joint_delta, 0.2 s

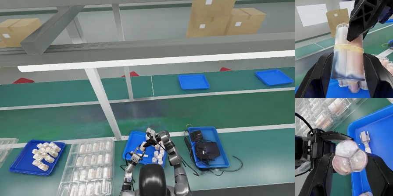R joints -80 -15 14 35 5 73 81, 322 39 183, -12 83 -54, 77 -27 -58, 35. L joints -6 14 -4 -17 -4 -5 -22, 310 56 164, 80 -57 18, -54 -82 -20, 37. Camera -73 20 1116, 67 -2 -74, -6 -100 -3

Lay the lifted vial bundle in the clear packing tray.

R501495503492505503510519 L500503503496498504499483
